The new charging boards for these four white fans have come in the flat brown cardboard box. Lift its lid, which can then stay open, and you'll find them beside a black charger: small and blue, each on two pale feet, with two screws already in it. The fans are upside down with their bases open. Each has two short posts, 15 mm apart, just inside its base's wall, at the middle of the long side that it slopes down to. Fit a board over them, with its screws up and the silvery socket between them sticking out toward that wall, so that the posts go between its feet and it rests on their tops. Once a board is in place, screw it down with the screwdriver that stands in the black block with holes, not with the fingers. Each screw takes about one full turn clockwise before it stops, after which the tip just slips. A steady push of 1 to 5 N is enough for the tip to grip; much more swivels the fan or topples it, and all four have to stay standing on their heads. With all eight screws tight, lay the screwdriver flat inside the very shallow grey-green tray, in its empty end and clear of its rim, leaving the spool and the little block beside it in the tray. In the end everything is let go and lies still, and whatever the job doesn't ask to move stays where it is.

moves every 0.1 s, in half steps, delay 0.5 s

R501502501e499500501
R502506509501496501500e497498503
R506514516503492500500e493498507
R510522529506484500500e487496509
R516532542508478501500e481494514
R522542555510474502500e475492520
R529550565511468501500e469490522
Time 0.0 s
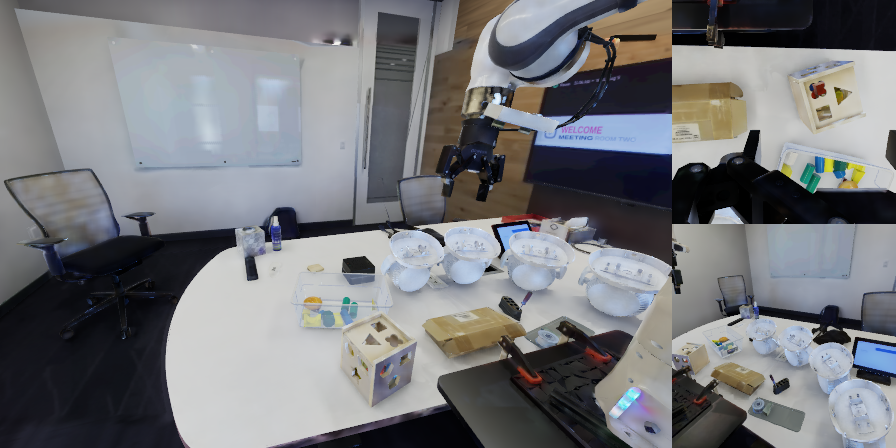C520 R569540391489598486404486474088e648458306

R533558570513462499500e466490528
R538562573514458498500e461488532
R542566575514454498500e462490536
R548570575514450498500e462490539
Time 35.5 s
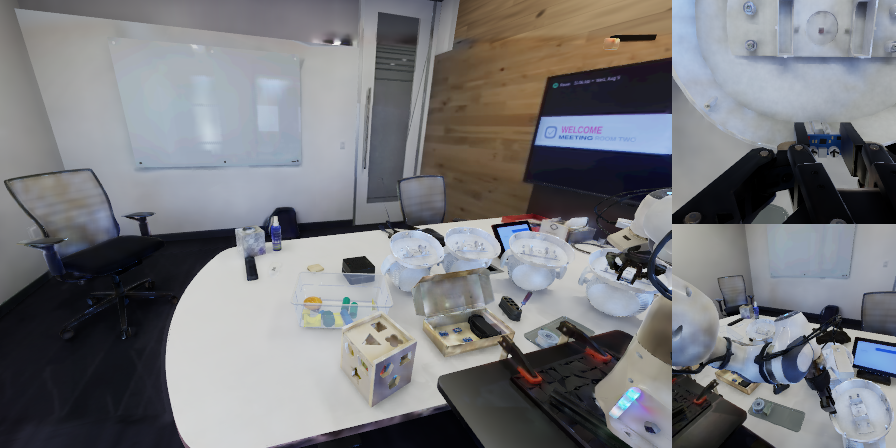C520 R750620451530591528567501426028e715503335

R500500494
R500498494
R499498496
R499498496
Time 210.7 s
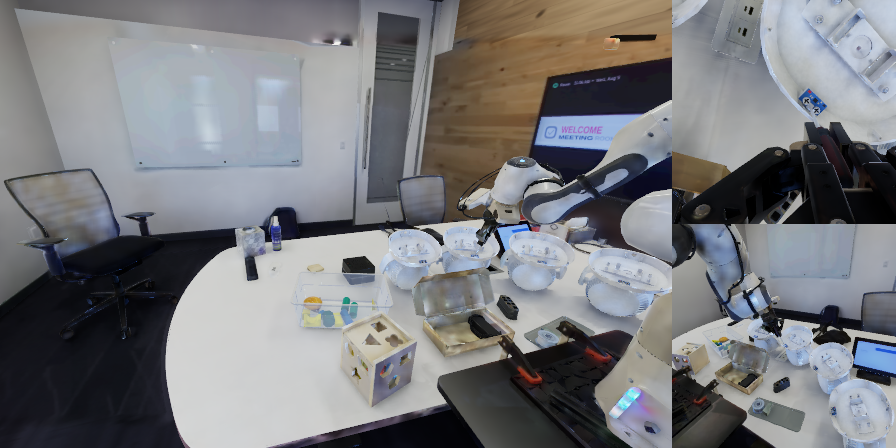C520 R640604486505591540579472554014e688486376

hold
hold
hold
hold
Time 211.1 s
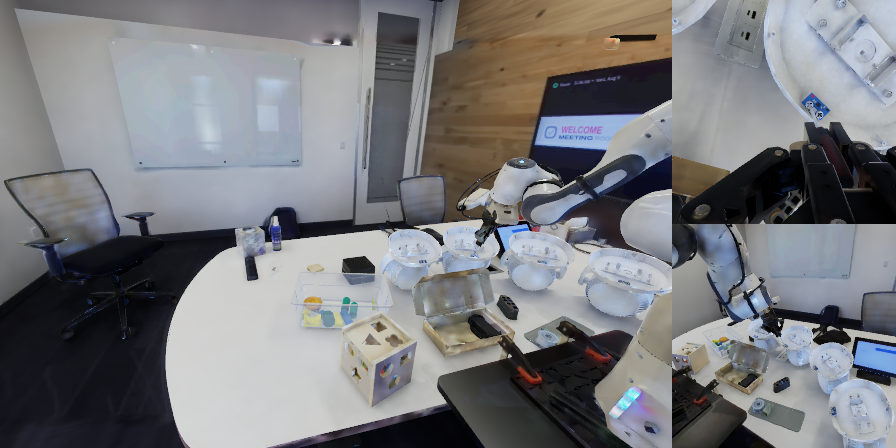C520 R639605487504591541579472554014e688486376

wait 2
R503500500
R501504501
R501506501
R501506501
R501504501
R501504501
R501504501
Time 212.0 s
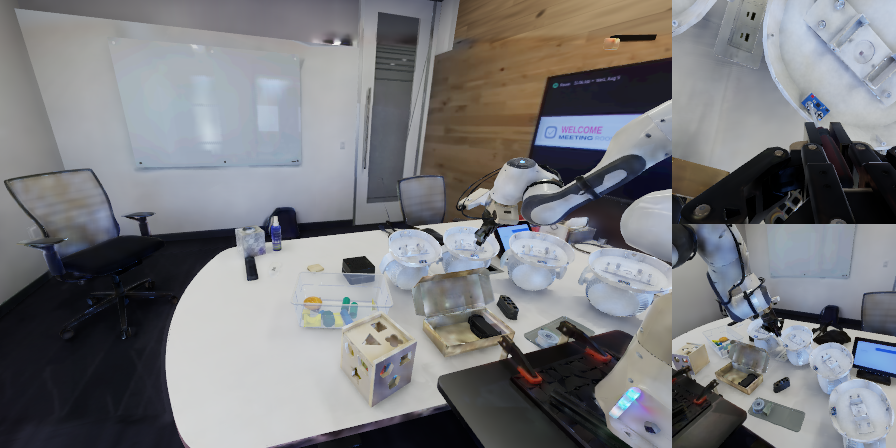C520 R639604487504591541580472554014e688486376

R501504501
R501504501
R501504501
R501504501
R501504501
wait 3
R501504499500542518490
R504504499501582537490
R504504499503612551490
R504504499505626557490
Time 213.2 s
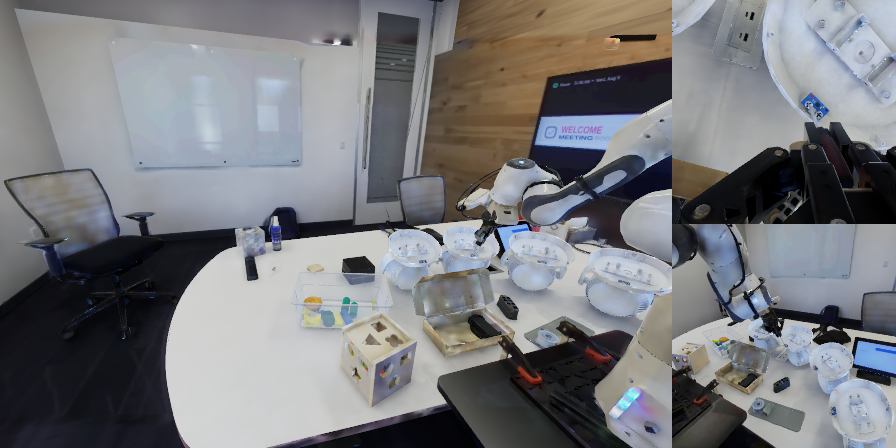C520 R639605487504591541579472554014e688486377

R504504499505634560490
R504504499505636563490
R504504499505638563490
R506504498505638563490
R504504496503638564490
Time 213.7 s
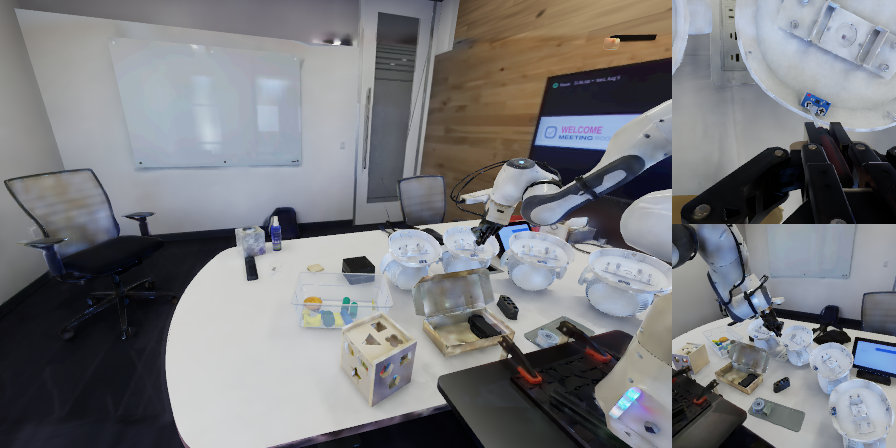C520 R639605487504591542597487518014e687486377

R504504496503638564490
R504504496503638564490
R504502496503638564490
R506502495505638563490
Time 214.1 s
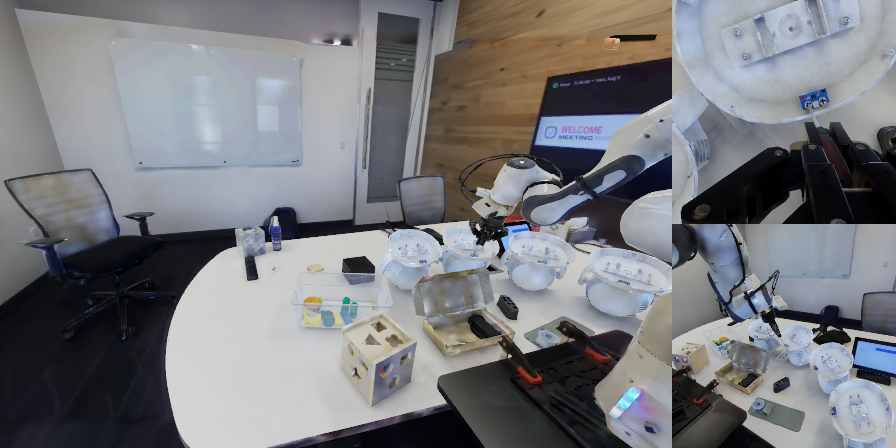C520 R640605487505591542586518452014e688486377

R506502495505638563490
R505502493505638563490
R505502493505638563490
R505502493505638563490
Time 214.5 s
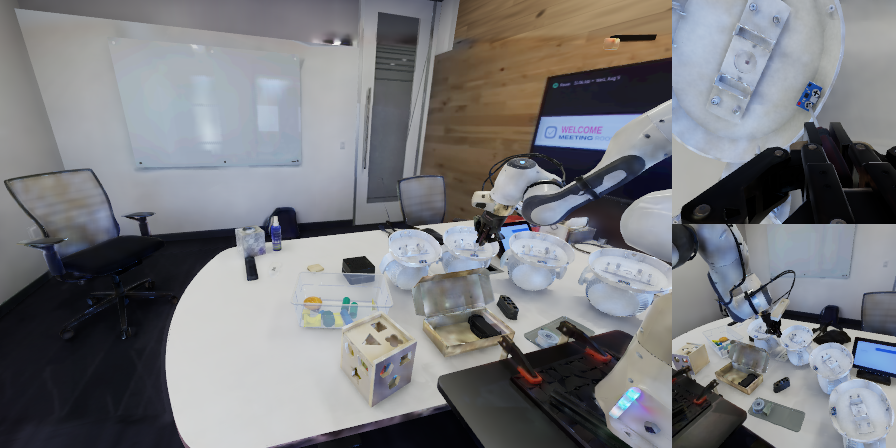C520 R640605488505591542525539411014e688486377

R505502493505640563490
R505502493505640563490
R505502493505640563490
R503502492505640563490
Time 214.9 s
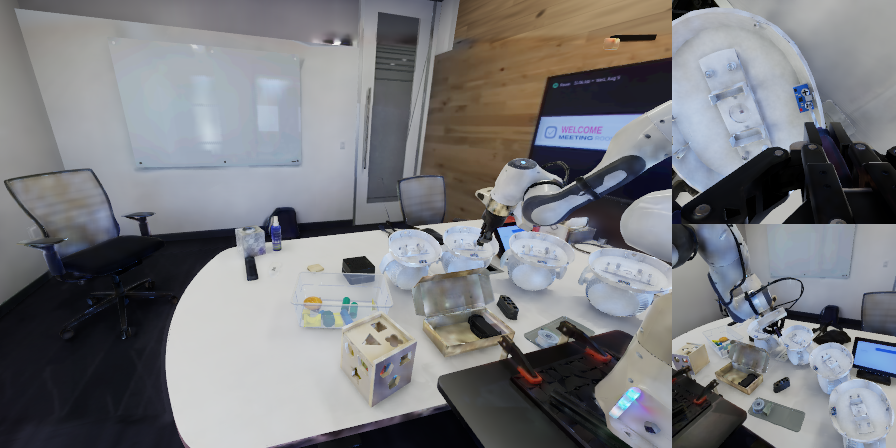C520 R640605488504591541450538422014e688486377

R503502492505640563490
R503502492503642561490
R503502492503642561490
R505502490503642561490
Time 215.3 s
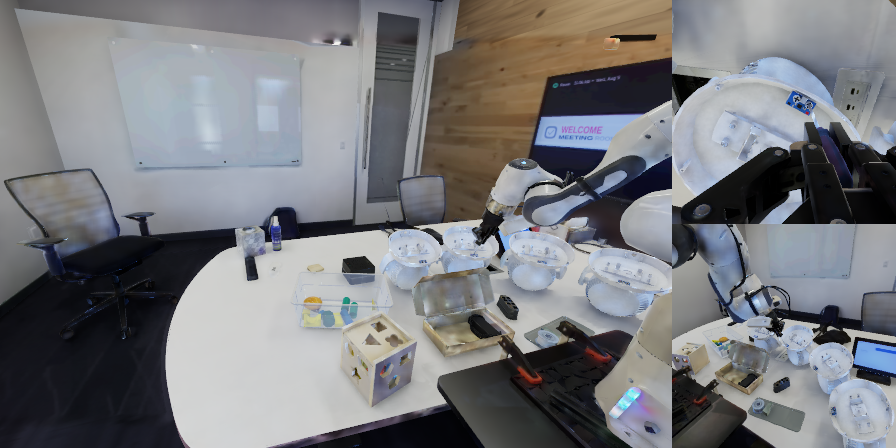C520 R640605488504591541402510486014e688486377

R505502490503644561490
R505502490503644561490
R506502492503644561490
R506502492502604544490
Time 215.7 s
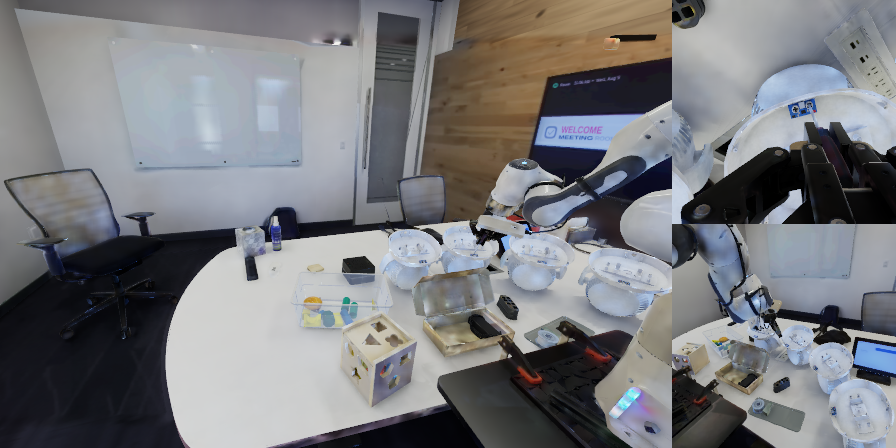C520 R640605488503591541412483545014e688486377

R506502492501564526490
R504478480498530510490
R503456470497514503490
R500462473497500497490
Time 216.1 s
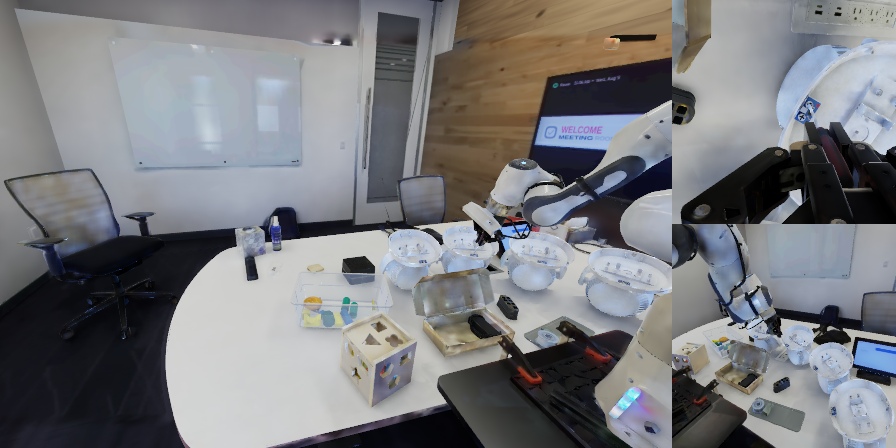C520 R640605488503591542480460589014e688486377

R497472476496490493490
R496488480496482490490
R493500483495478488490
R492502485495482491490
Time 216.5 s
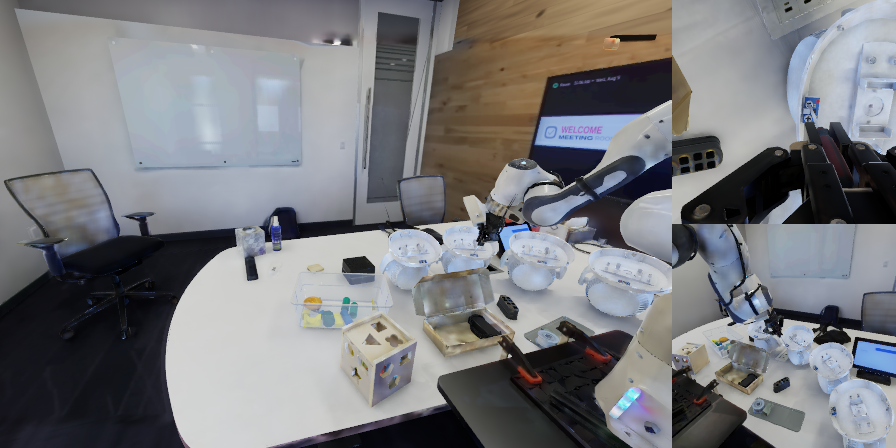C520 R640604488503591541508458591014e687485376

R494500487493444474490
R495500488491406457490
R497500487491376444490
R498500489491368439490
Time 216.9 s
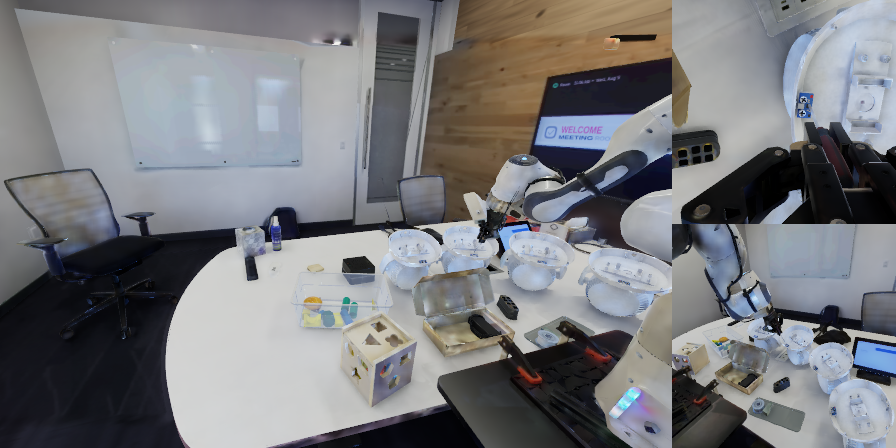C520 R640602488504591542504458591014e686483375

R498500489493398453490
R498500489492394451490
R498500489492382446490
R498500489491370441490
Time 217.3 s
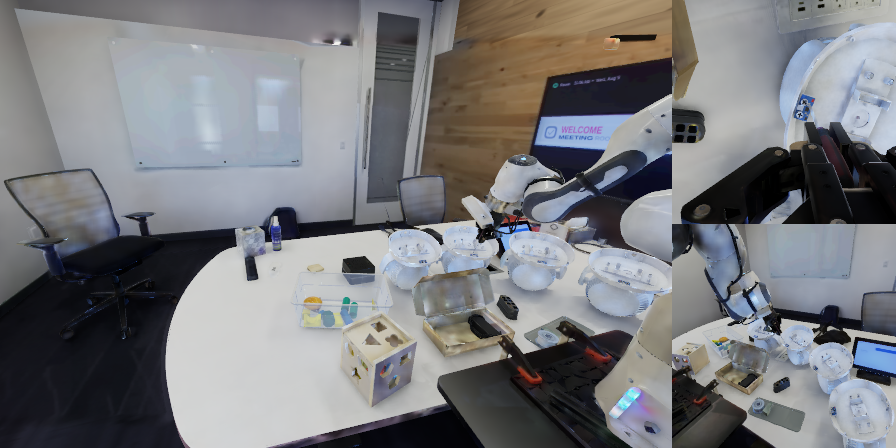C520 R639602488504591542474460588014e686483375

R499500490491398454490
R499498490492394451490
R499498490490382447490
R499498490491372441490
